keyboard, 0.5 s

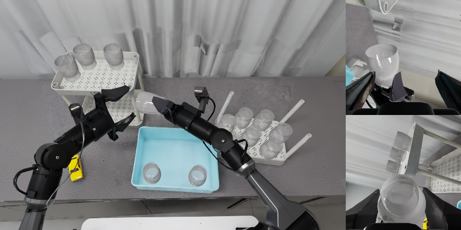R -42 542 371, -77 15 63, 33 93 18, 61. L -128 488 338, 60 20 78, -5 -96 29, 92. Camera 852, 0 85 52, 100 0 0

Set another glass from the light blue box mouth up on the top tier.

R> f1 w1 x11 L> r1
